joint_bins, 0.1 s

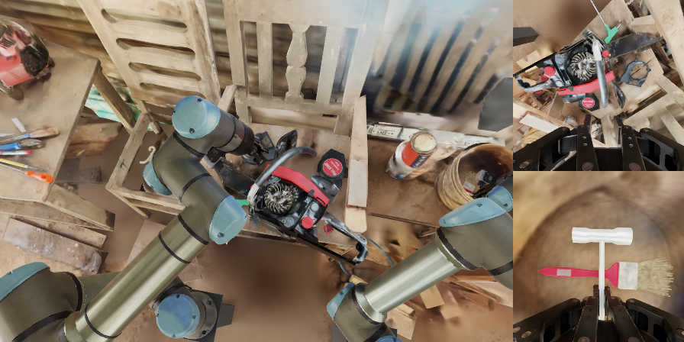R joints 44 -44 82 -130 -83 66, 617 -695 -42, 10 7 -99, 93 -37 7, 8. L joints 52 -106 93 -102 -91 7, 448 118 468, 32 -26 -91, 68 73 3, 34. Camera 73 -1 1198, 39 14 -91, 18 -98 -8

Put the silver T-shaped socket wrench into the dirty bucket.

128 128 128 128 128 128 0 128 128 128 128 128 128 100
